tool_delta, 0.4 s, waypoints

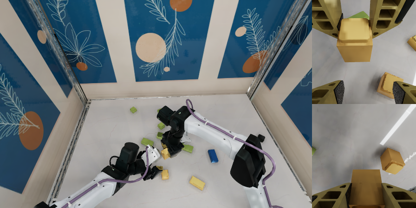R 37 699 342, -24 96 -14, 51 0 -86, 29. L -13 720 299, 72 58 38, 49 -3 -87, 54. Camera 814, -2 74 68, 100 3 0

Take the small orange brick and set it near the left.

R500499501500500500471 L529488513504504501501
